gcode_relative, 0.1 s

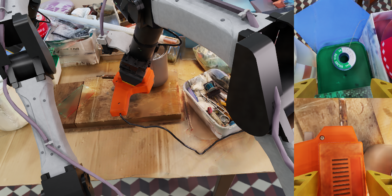R 336 184 160, 12 40 -91, 99 -9 9, 53. L 408 600 179, -8 66 -75, 99 11 -1, 61. Camera -83 -2 573, 61 24 -76, 22 -97 -12

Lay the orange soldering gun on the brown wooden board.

T1 G91 G1 X1.3 Y14.3 Z-4.8 A0.4 B-0.6 C-1.7 S40.2
T2 G91 G1 X0.0 Y0.0 Z0.0 A0.0 B0.0 C0.0 S61.0
